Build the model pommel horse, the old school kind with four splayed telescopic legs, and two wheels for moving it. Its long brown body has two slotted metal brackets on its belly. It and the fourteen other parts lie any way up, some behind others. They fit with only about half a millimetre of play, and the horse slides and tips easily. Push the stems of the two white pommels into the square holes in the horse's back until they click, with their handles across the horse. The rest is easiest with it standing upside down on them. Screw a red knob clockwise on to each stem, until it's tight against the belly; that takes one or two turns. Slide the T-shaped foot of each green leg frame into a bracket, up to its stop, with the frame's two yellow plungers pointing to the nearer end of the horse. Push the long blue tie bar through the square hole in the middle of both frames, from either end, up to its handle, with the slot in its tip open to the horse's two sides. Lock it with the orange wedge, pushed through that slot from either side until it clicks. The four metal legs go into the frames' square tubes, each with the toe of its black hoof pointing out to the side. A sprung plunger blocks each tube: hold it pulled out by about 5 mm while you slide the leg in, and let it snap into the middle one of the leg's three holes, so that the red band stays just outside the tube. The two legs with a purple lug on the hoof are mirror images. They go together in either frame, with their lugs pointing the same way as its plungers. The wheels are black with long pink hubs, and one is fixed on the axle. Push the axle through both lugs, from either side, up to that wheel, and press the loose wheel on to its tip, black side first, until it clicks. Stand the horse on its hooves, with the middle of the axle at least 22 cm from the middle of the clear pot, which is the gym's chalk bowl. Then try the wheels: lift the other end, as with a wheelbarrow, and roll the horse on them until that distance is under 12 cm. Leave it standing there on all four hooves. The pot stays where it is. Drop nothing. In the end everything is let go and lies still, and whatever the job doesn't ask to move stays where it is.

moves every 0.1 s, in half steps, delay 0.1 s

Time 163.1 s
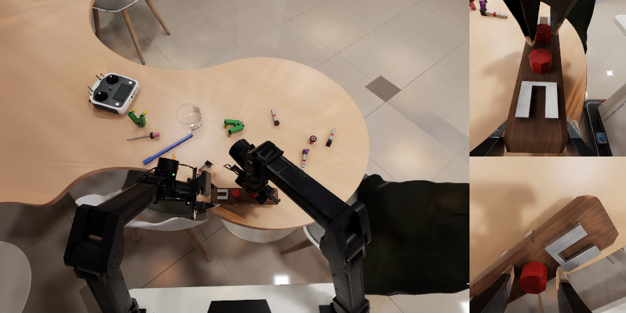C562 R511704324498600500585501447042 L485711325587549501502499400052

R502500504504372498500
R502500504504372498500
R502500504504372498500
R502500504504372498500
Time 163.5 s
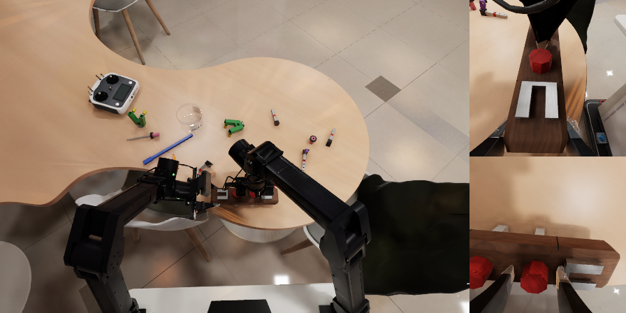C562 R512704324498600499598502522042 L485711325587549501502499400052

R501500503504372498500
R501500503504374498500
R501500503504374498500
R501500503504372498500
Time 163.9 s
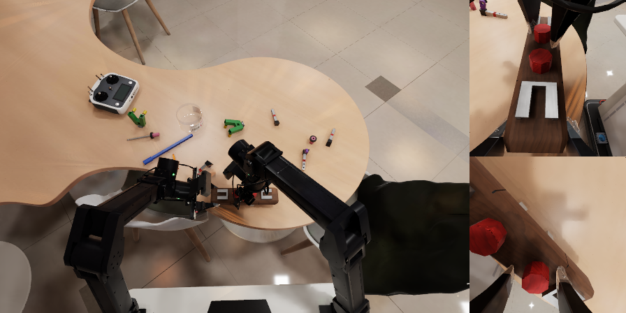C562 R512704324499600500555501584042 L485711325587549501502499400052

R501500503504372498500
R499500502504372498500
R499500502503372499500
R499498502503372499500
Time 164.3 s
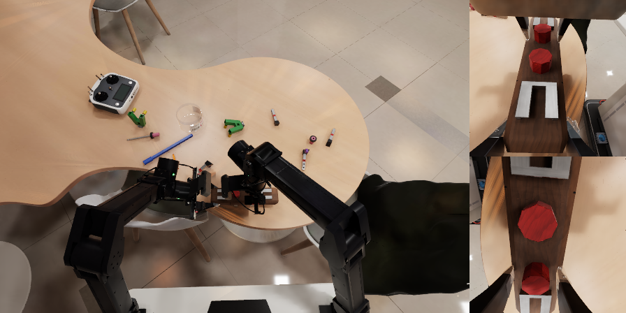C562 R512704324500600500480500598042 L485711325587549501502499400052

R499498502503372499500
R501498503503418499500
R499496502502462501500
R499496502502490501500
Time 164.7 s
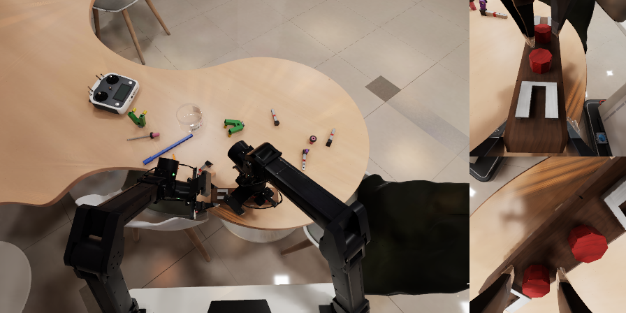C562 R513705325500600500433500574042 L485711325587549501502499400052

R499496502
R499496502
R499496502
R499496502
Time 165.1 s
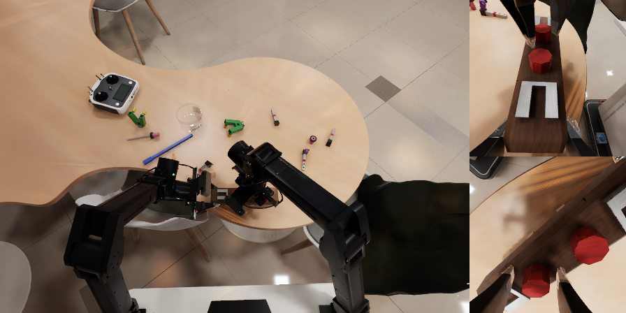C562 R512705325500600500431500573042 L485711325587549501502499400052

R499496502
hold
hold
hold
R500500500502498501470
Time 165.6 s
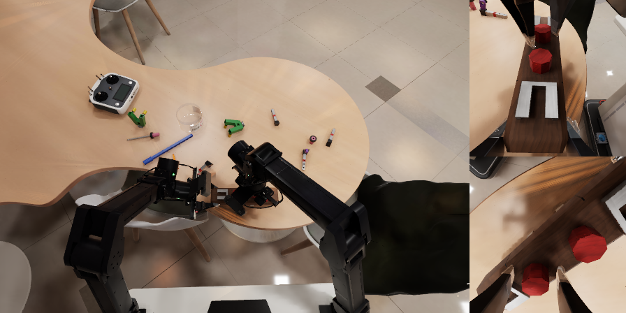C562 R512704325500600500431500573042 L485711325587549501502499400052

R500500500502496501470
R501500498500496500481
R501502498498498499490
R502502497498500499490
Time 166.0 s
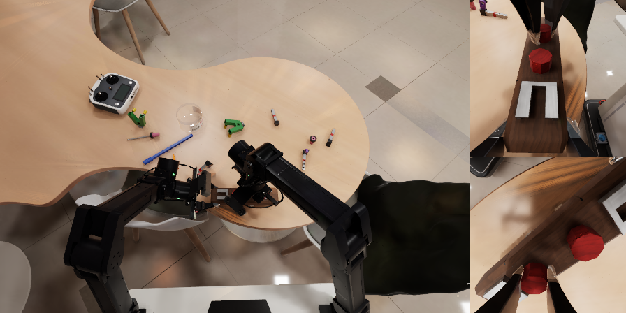C562 R512704325499600501430499571023 L485711325587549501501499400052

R501502498498500499490
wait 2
R501504498499546502490
R500504500499592502490
R501504498497622501490
